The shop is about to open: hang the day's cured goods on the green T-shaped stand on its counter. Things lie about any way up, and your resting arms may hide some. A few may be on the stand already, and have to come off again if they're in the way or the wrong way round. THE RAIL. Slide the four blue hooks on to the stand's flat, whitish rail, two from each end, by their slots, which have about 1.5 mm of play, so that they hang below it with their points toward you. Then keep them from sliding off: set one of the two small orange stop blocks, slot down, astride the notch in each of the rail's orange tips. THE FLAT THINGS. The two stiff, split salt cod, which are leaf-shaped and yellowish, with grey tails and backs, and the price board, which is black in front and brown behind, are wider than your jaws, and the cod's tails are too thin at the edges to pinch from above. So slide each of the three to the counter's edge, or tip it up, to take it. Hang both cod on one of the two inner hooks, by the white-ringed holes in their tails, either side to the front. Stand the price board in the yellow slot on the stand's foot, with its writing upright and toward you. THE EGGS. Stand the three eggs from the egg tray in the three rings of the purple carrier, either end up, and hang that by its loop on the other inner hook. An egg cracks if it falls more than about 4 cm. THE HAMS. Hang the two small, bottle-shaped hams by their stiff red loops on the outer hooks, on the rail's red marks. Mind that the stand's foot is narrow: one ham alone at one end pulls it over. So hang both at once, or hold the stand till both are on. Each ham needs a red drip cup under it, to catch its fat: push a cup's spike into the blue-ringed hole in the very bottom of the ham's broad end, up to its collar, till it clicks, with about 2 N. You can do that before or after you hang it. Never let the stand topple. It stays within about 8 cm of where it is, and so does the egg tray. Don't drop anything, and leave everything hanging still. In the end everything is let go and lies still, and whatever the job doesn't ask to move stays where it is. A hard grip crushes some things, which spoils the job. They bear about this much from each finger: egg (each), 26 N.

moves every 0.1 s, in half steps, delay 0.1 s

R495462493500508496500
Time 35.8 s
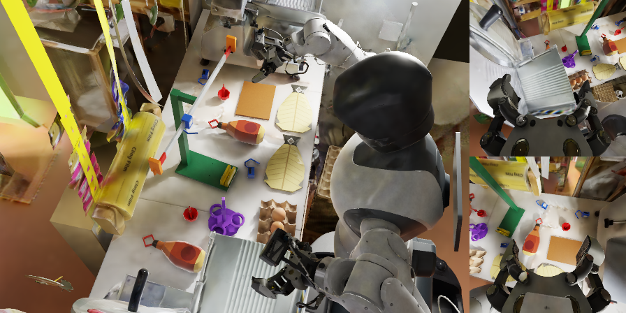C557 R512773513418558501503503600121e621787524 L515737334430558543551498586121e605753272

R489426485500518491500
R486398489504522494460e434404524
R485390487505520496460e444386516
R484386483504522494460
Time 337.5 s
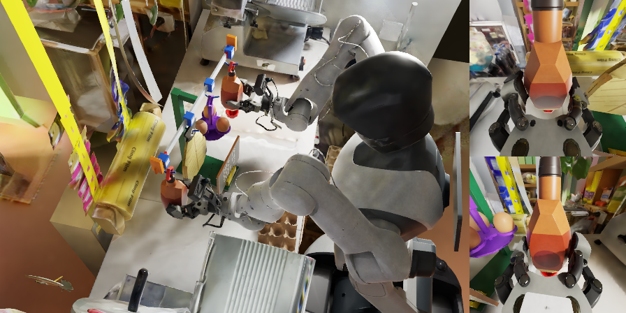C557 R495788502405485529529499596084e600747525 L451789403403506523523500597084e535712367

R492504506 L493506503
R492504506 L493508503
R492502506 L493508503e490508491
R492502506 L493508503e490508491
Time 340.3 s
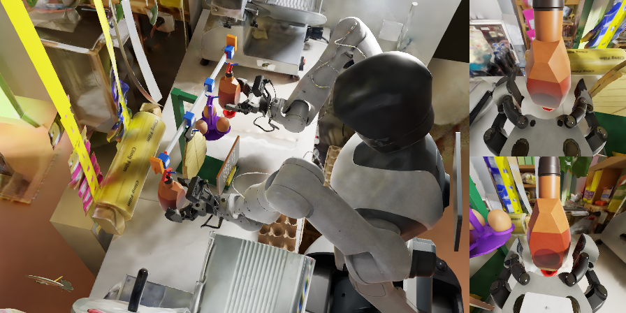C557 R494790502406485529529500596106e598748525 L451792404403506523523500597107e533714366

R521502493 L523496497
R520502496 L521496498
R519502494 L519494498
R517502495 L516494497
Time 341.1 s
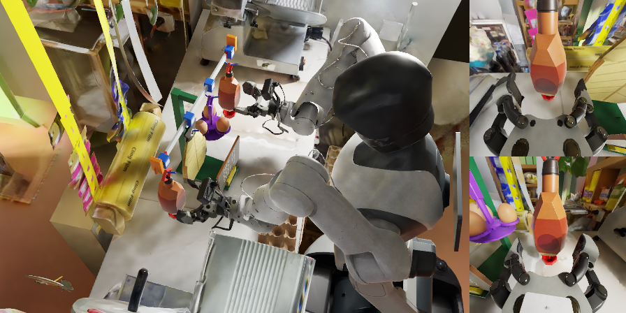C557 R502791500405485529529499596106e603751527 L458791402403506523523500597107e535712366

R507500497 L508496499
R509500496 L508496499
R509502496 L509496500e510494509
R509502496 L509496500e511494510
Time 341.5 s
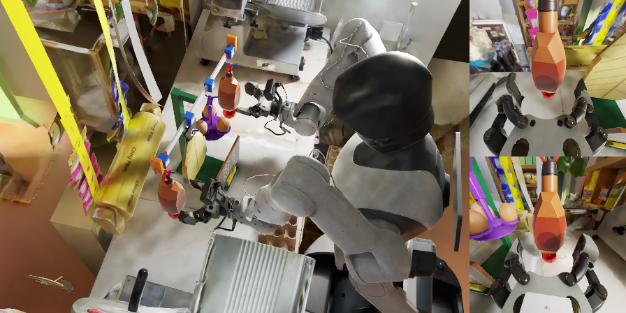C557 R503791500406485529529500596106e605752527 L460791401403506523523500597107e535711366

R509502496 L509494500
R510502498 L507494497
R510502498 L508496499
R509500496e515512504 L509496500
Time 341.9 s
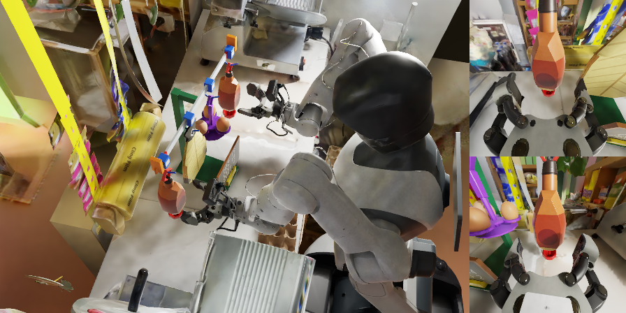C557 R505792499405485529529500596106e606753528 L462791401403506523523500597107e536711367

R509500496e515514504 L509496500
R510502498 L511496500
R507500497 L509496500
L503496503
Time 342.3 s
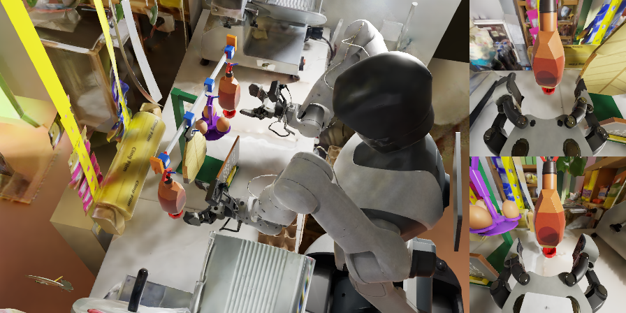C557 R507792499406485529529500596106e608754528 L463791400403506523523500597107e537710367

L501496502
hold
hold
hold
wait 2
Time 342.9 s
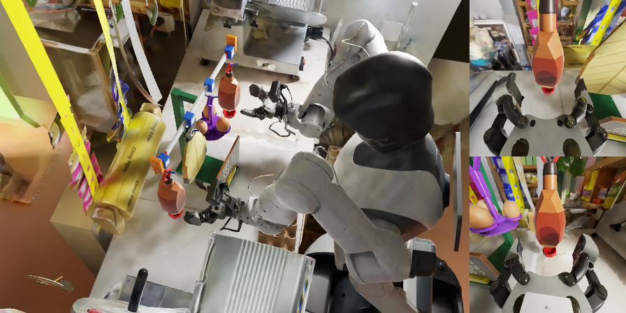C557 R507792498406485529529500596106e608754528 L464791401403506523523500597107e537710367

hold
hold
hold
hold
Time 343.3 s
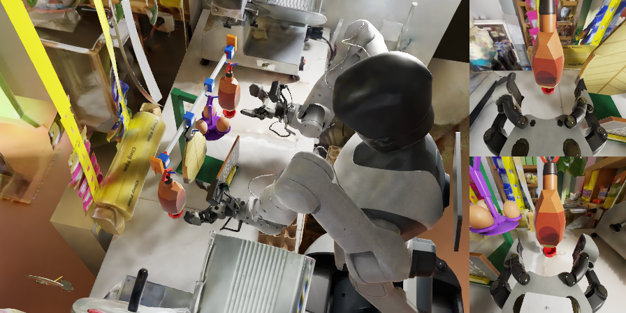C557 R507792498406485529529500596106e608754528 L464791401403506523523500597107e537710367

hold
hold
hold
hold
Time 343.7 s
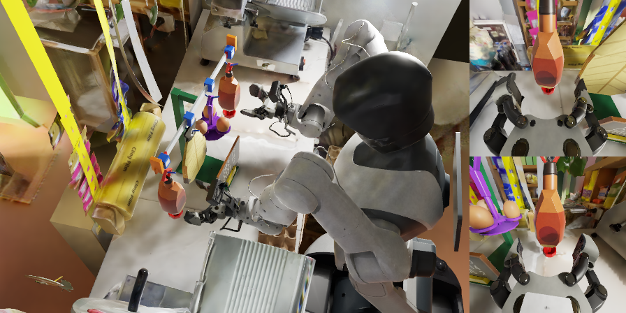C557 R507792498406485529529500596106e608754528 L464791401403506523523500597107e537710367

hold
hold
hold
hold
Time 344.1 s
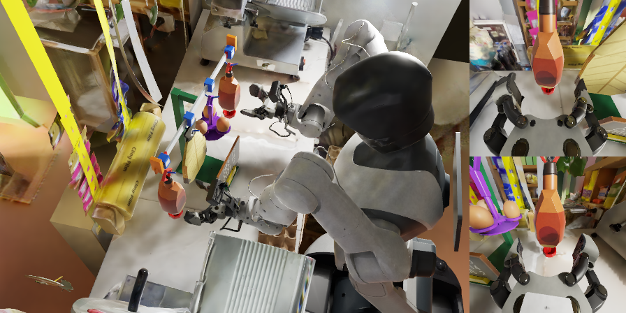C557 R507792498406485529529500596106e608754528 L464791401403506523523500597107e537710367

done
